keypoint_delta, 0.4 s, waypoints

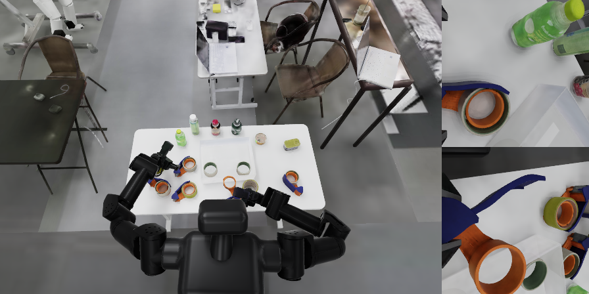R 73 1349 442, -53 79 31, 26 -20 94, 44. L -310 1363 669, 34 83 45, 80 0 -60, 107. Camera 1474, -2 87 49, 100 2 0

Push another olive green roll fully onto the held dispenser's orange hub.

R500500500511491541488509459 L391505500489497537473498494
